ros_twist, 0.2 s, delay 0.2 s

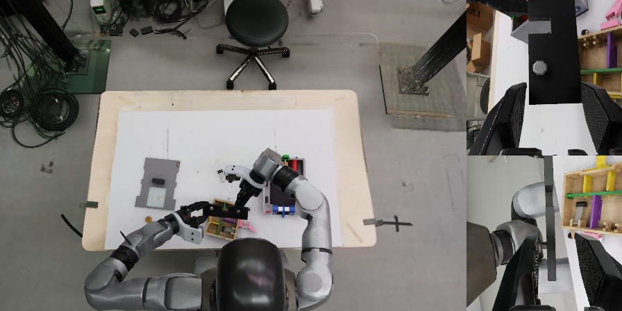R 223 15 160, -57 48 -66, 68 -18 -71, 27. L 206 109 141, 44 -74 -51, -71 6 -70, 42. Camera 65 38 1115, 31 -1 -95, -1 -100 1

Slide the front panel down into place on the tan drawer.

right_twist: {linear: {x: -0.002, y: 0.032, z: -0.008}, angular: {x: 0.03, y: -0.06, z: 0.05}}
right_gripper: {position: 0.028}
left_twist: {linear: {x: 0.002, y: 0.000, z: 0.002}, angular: {x: 0.00, y: 0.00, z: 0.00}}
left_gripper: {position: 0.000}
